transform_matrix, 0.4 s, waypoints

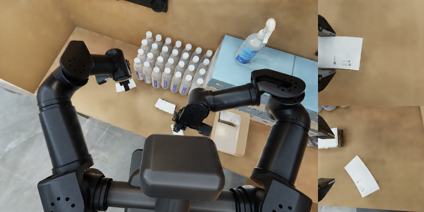R 277 -54 117, 15 7 -99, -94 33 -11, 72. L 484 265 76, -2 3 -100, 91 41 -1, 60. Camera 111 37 962, 28 2 -96, 8 -100 0
right matrix: -0.320 -0.936 0.145 0.277 -0.941 0.332 0.070 -0.054 -0.114 -0.114 -0.987 0.117; gripper: 0.072
left matrix: -0.413 0.911 -0.019 0.484 0.910 0.413 0.028 0.265 0.034 -0.006 -0.999 0.076; gripper: 0.060

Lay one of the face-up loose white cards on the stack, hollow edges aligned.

right matrix: -0.319 -0.937 0.145 0.276 -0.941 0.331 0.071 -0.054 -0.115 -0.114 -0.987 0.117; gripper: 0.073
left matrix: 0.140 0.990 -0.019 0.417 0.989 -0.140 0.042 0.083 0.039 -0.025 -0.999 0.052; gripper: 0.055
